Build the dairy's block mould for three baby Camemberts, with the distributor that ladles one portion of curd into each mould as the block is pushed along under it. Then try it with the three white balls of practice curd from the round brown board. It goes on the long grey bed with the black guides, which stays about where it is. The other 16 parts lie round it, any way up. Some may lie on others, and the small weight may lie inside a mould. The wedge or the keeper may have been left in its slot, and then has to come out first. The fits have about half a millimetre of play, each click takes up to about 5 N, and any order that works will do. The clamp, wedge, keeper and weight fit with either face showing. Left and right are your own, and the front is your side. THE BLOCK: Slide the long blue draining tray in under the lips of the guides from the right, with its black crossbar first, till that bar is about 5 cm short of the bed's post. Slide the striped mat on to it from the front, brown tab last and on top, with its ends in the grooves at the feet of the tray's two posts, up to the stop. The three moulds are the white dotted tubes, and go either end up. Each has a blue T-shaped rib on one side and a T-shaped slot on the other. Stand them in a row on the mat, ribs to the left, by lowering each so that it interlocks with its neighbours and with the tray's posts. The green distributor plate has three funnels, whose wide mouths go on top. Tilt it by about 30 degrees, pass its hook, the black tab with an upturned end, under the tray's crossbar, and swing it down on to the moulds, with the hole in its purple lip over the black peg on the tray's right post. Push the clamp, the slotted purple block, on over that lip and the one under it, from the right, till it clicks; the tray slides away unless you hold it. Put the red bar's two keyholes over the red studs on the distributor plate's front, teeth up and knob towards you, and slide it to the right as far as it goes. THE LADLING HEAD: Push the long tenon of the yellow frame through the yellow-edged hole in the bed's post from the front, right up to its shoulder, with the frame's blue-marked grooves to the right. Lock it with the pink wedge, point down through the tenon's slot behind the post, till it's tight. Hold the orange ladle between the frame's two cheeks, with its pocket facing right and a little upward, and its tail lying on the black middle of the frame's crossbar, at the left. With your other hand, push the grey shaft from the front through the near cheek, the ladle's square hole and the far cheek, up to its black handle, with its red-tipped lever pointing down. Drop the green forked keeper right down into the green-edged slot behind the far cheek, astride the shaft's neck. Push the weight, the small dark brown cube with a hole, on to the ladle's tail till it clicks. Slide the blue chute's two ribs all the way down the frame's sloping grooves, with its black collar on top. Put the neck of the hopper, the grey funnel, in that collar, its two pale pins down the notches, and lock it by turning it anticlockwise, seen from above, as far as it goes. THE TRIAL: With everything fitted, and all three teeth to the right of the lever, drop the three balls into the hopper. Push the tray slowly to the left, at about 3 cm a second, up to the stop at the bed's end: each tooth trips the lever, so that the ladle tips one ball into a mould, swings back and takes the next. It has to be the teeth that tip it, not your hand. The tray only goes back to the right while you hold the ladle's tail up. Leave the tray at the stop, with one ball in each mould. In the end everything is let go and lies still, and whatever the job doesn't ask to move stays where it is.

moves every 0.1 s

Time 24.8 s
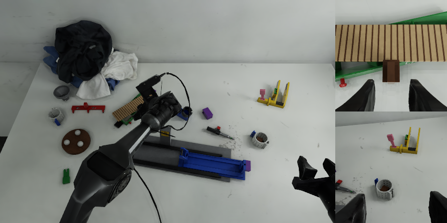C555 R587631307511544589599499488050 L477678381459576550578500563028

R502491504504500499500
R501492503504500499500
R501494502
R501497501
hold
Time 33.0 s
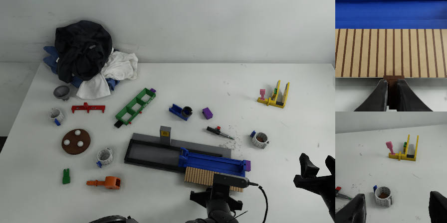C555 R587629308512540591599499487050 L536686308511578562598501481008

L498499504
L499499504499500498500
L499499503
L500501501
L500502499
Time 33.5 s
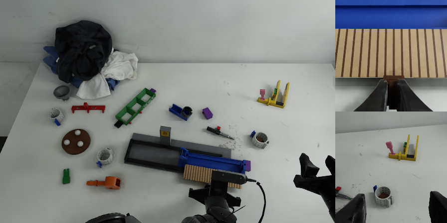C555 R587629308512540591599499487050 L535686310511578562598501482008

L501502498
L501502499
L501502499
L501502499
L501502498
L500502498
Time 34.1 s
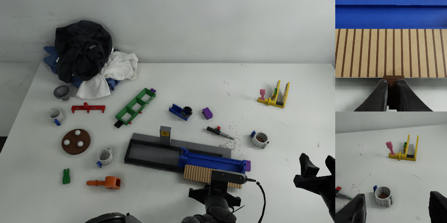C555 R587629308512540591599499487050 L535686310511578562598500482008

L500502498
hold
hold
hold
L500499500
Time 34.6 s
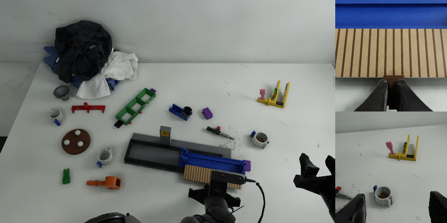C555 R587629308512540591599499487050 L535687310512578562598500481008

hold
L500499502
L501499503
L501499503
L501499503
L503499503
L503499504
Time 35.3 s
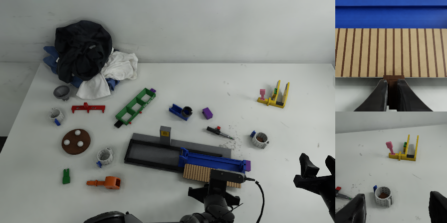C555 R587629308512540591599499487050 L535687311512578562598500481008

L503498504
L503499504
L504499506
L504499508
L505499509
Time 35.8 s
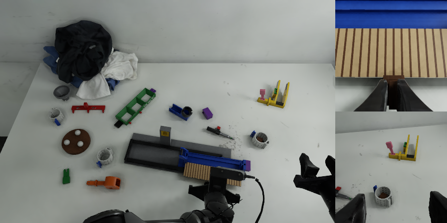C555 R587629308512540591599499487050 L535687313513578561598499481008

L504499510
L504499510
L504499509
L504499509
L504499509
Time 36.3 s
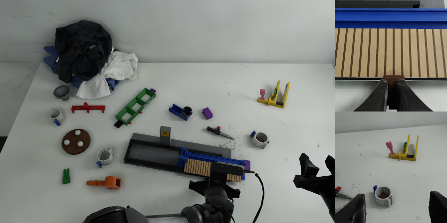C555 R587629308512540591599499487050 L536687316512578561598499481008

L504499509
L504499508
L505499508
L505499509
L504499508
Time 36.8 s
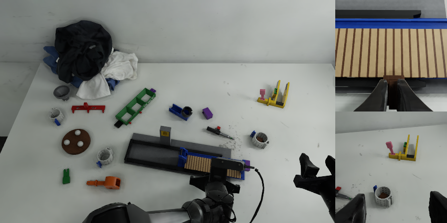C555 R587629308512540591599499487050 L536687319512578561598499482008

L504499506
L504499505
L503499505
L503499505
L503499504
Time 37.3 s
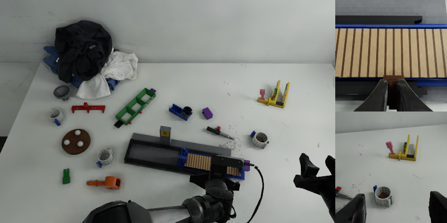C555 R587629308512540591599499487050 L536687321512578561598500482008

L504499505
L504499505
L503499504
L503499504
L503499503
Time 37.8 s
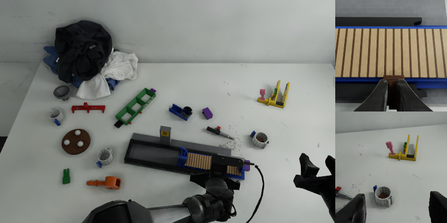C555 R587629308512540591599499487050 L537687321512578561598499482008

L503499503
L503499504
L500500500
hold
hold
hold
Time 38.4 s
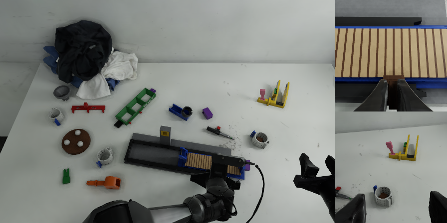C555 R587629308512540591599499487050 L537687321511579561598500482008

L500500500500500500490
L499500499
hold
hold
L500500500500500500514
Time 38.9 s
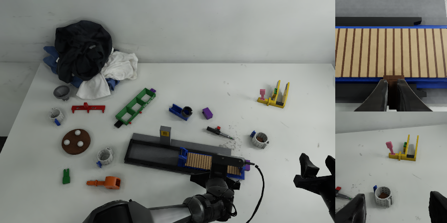C555 R587629308512540591599499487050 L537687321512578561598500482009

L500500500500500500513
L500500499500500500510
hold
hold
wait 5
R500501504497499499516 L498493494
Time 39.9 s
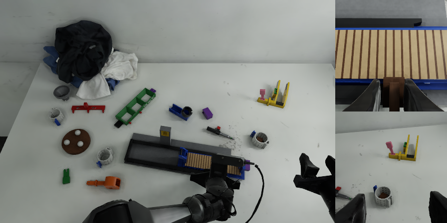C555 R587629308512540591599499487054 L537687322512578561598500482019

R500503507494498498516 L497486489
R499504514490496496508 L492477483
R499504518487494495500 L488469479500500501500
R498508526482491493500 L468466488499499502500
R498512532479489492500 L450465500498499502500
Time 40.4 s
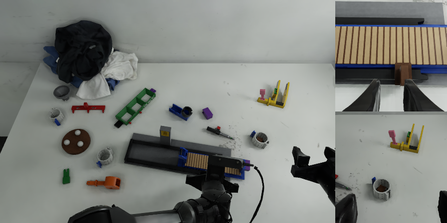C555 R587631315509553584599491495065 L531677317512578561598499482019

R499519539475487491500 L438462511497498501506
R498525542473485490500 L434460520498497499506
R497533544472482491500 L435457522499497496500
R497538544472481491500 L437456521501498495500
R496545542472479493500 L438456519503499494500
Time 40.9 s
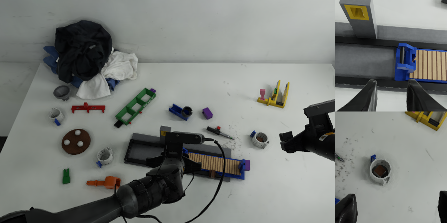C555 R588643334503580560596481521065 L503659325510579560599496489025

R494549540473478495500 L438456516504499494500
R493556536474477496500 L436457512506499494500
R492560533474477498500 L435457508508499494500
R492559526476478500500 L434459503510499495500
R492556520478480501500 L434460499512498496500
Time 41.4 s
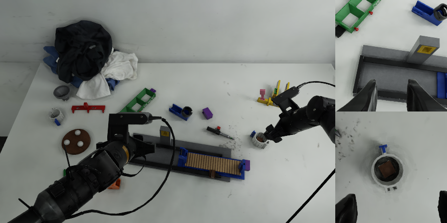C555 R587667349494596528584490553065 L474642329513572568599488493025

R492544511484484502500 L433463492514497498500
R492533506489488502500 L432466487516496500500
R493522503494493502500 L431472479517495503500
R494516503496496502500 L431476474518494505500
R495509502498498501500 L436485469518493508500
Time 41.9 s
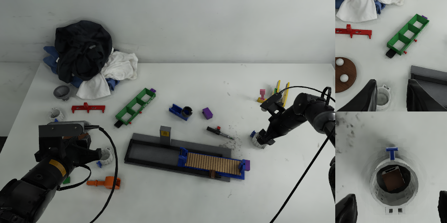C555 R586680351490598515578498563065 L444631322505557582600491500025

R495504502 L441492466518491511500
R496500502 L455498470514492511500
R497500502 L466501476511493510500
R498500501 L479500484508495508500
R498500501 L486500489506496506500
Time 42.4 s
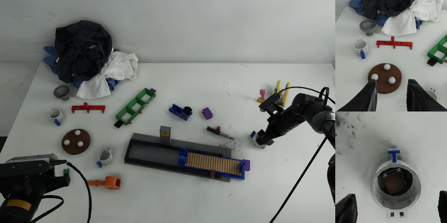C555 R585680351490598515577498563065 L427631310489543590599503511025

R498500502 L493498495504498503500
R498500501 L496496499503499502500
R498500500 L499495501503500501500
L499495502503501501500
L500495502
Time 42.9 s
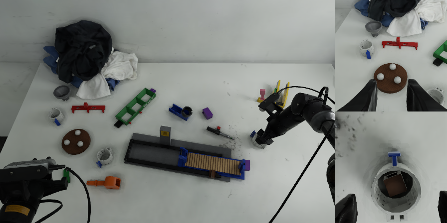C555 R585680352489598515577498564065 L425632309487541590599504512025

L501495502
L501496502
L500497501
hold
hold
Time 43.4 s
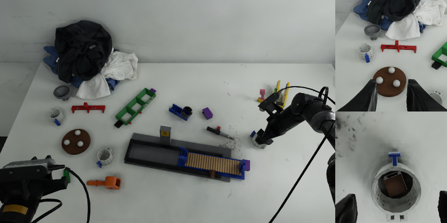C555 R585680352489598515577498564065 L426631309488540591599504512025

hold
hold
hold
hold
R500505498499498500500
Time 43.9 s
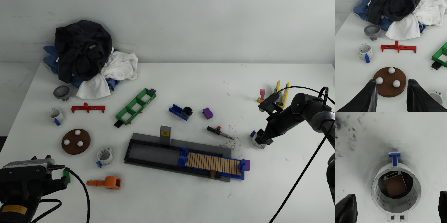C555 R585680352489598515577498564065 L426631309488539591599504511025

R501510497498497499500
R500516498
R499520500
R498522501
R499523502
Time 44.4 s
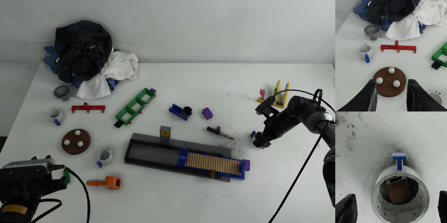C555 R584686352489599513575500566065 L426631309488539591599504512025

R500518502
R500514502
R500509501
R500507501
R500505500
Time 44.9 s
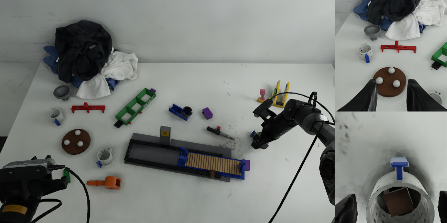C555 R584690352489599513575499566065 L426631309488539591599504512025

R500504500
R500504499501501500470
R500504499501501500470
R500503500501500500482
R501501500500500500490
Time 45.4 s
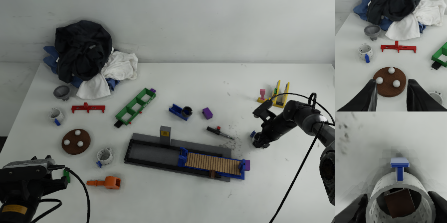C555 R584690352489599513575499566046 L426631309488539591599504512025

R500502500500500500490
R500501500500500500490
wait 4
R501491500
R501481499
R497470499
R492459499500498500490
R470461498500491500490
R449469496500484500490
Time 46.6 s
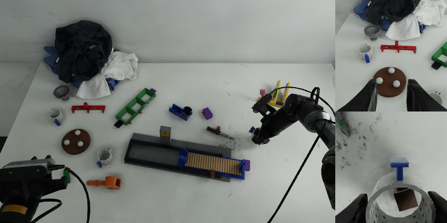C555 R578682353488598514572499570046 L426631309488539591599504512025

R432477491500479500490
R426480487500477499490
R426479483500477499490
R427478479500477499490
R430478474500477500490
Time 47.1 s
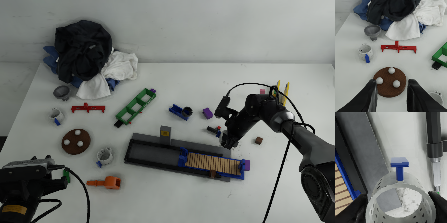C555 R547678346484598508547500588046 L426631309488539591599504512025

R432478470501477500490
R441479470501479499490
R449480471501481499490
R463485478501486499490
R474489483501489500490
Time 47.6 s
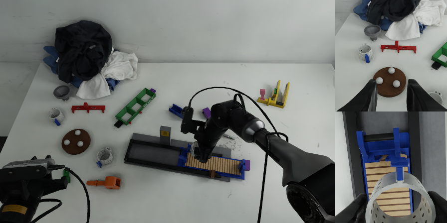C555 R525675335482598504523501597046 L426631309488539591599504512025

R487495491501494500490
R494499496501496500490
R499499497
R501498499
R501496500
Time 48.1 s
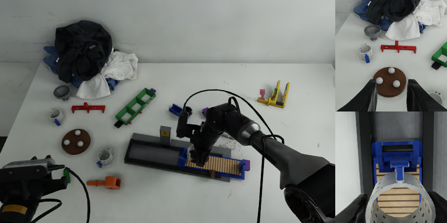C555 R522676333482598503518501598046 L426631309488539591599504512025

R501496501
R501495500
R501495500
R501496500
R501496500
R501496500
R501496500
R500497501
R500497501
R500498501
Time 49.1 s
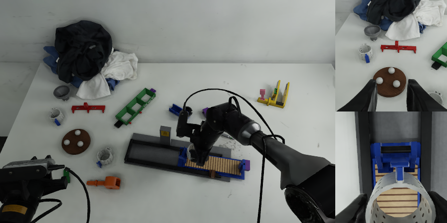C555 R522675333482598503518500598046 L426631309488539591599504512025

hold
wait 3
R502500499
R503500499501500499490
R504501498
R505503497500501498490
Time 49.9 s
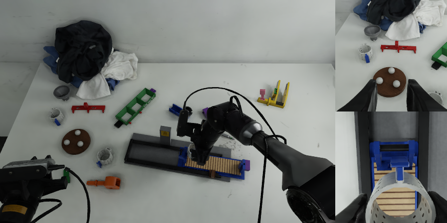C555 R522674333482598505517498599046 L426631309488539591599504512025

R505505496
R505506495499501498490
R505506495499501497490
R505506495499502497490
R504505496
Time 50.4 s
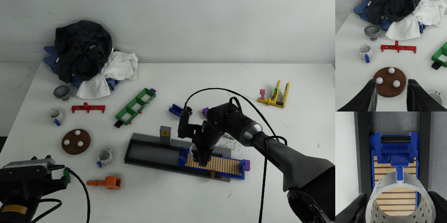C555 R524675333485599505517498599046 L426631309488539591599504512025

R503505496
R502504497
R501504496
R501504496
R501504497
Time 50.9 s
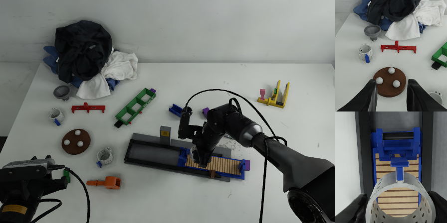C555 R524675332486599504518498598046 L426631309488539591599504512025

R501502499
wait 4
R500500501
R500500502500500501490
R499500502
R499500502
R499500502
R499502502
R499503502
R499504502
R499505501
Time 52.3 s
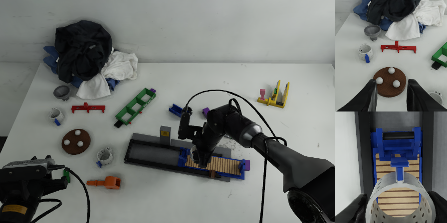C555 R524676332486599505518498598046 L426631309488539591599504512025

R499506501
R500507500
R500508499
R500509499
R500510499
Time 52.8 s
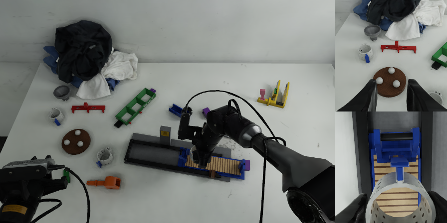C555 R524677332485599505518498598046 L426631309488539591599504512025

R500512499
R500511499
R500513500
R501514500
R501511500
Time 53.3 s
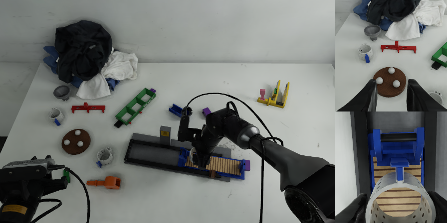C555 R524680332485599505518498598046 L426631309488539591599504512025

R501511500
R501512500
R501511500
R501512500
R500512500
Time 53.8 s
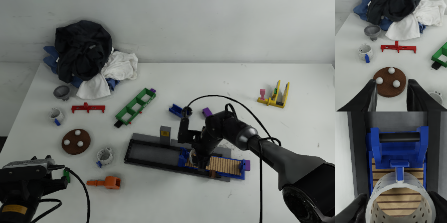C555 R524682332485599505518498598046 L426631309488539591599504512025

R500511500
R501509500
R501507500
R500507500
R500507500
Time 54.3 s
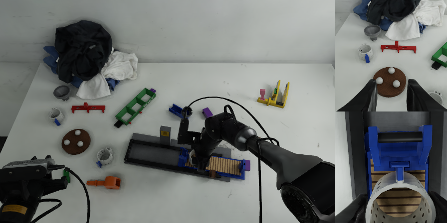C555 R524684332486599505518498598046 L426631309488539591599504512025

R501507500
R501508500
R500507500
R500506500
R501506500
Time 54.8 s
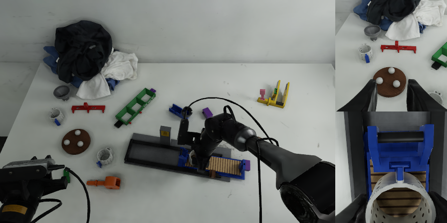C555 R524685332486599505518498598046 L426631309488539591599504512025

R501506499
R501505499
R500504500
R501502500
R501502500
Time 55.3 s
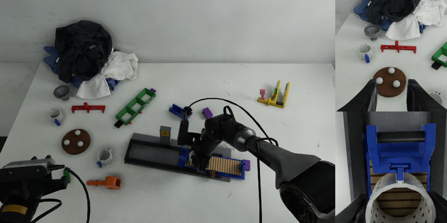C555 R524686332485599504518498598046 L426631309488539591599504512025

R501502500
R501502499
hold
hold
R500500500
R500498500
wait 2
R500499500500500500514
R500499500500500500513
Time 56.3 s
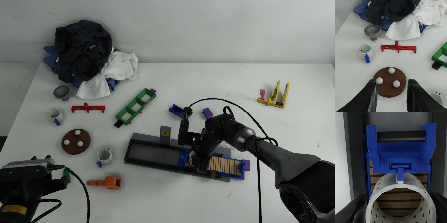C555 R524686332485599504518499598053 L426631309488539591599504512025

R500499500500500500509
R500496500
R500496500
R499496500
R500496500
R500497500
R499497501
R500498501
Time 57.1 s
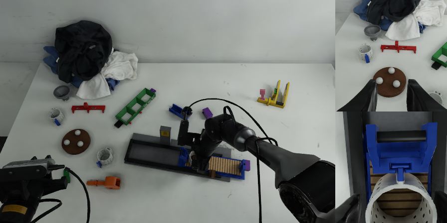C555 R524686332485599504518499598058 L426631309488539591599504512025

hold
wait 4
R501492499 L502504505496501499540
R503484498 L504508509493502498540
R506472499500501500500 L507517517488503497528
R509465499500502500500 L510525522484504497508
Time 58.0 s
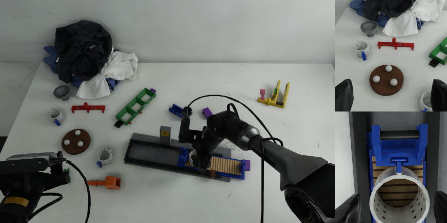C555 R524680332484599505518498598058 L427632313490545589600503510066

R521459503505511502500 L516537530477506496500
R532456507510519505500 L519546535473507496500
R541455508513525507500 L524556536470507496500
R545457508515528508500 L527562535468507497500
R545459505516528509506 L529566529469506498500
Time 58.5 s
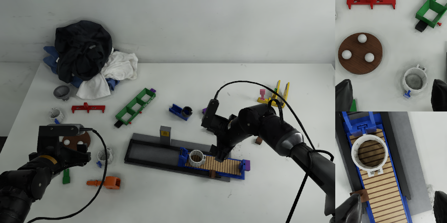C555 R538660334480595524545487589059 L435651327501575566600499500066

R545459503517528509506 L529569524469506500500
R544460500517528510500 L525563515474505502500
R544460498517528510500 L522556509477505502500
R543462494518527511500 L515544505484504502500
R543463491518526512500 L511535504489503502500
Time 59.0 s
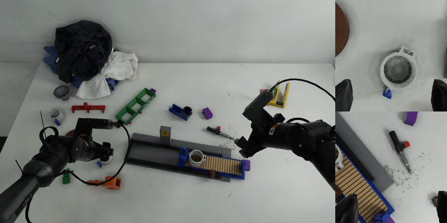C555 R555644333482585550574478564063 L443672333503591541600500494066

R542466487519526512500 L507526502493502502500
R542467484519525512500 L505520502496501501500
R540472480519525513500 L503513502
R540475478519525513500 L502508501
R538482474519524513500 L502505499
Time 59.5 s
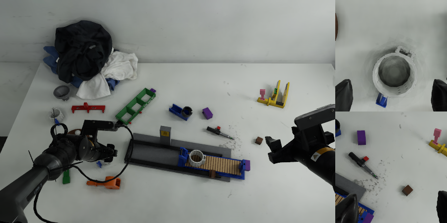C555 R573629323494564577595481523063 L445678334503593536600500493066

R537487471519524513500 L502505499
R531496472517521512500 L502505498
R526501474515518511500 L502505498
R520505480511514508500 L501504498
R516507485509511507500 L500503498
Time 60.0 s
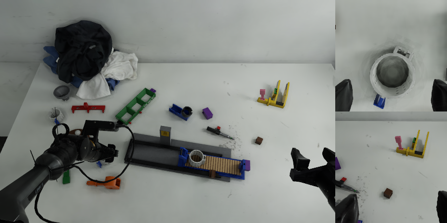C555 R585627311508546588600494494063 L445679334503593536600500492066

R510506490507508505500 L500502499
R508506493506506504500 L500502499
R504503497504503503500
R503501500503502501500
R501501501
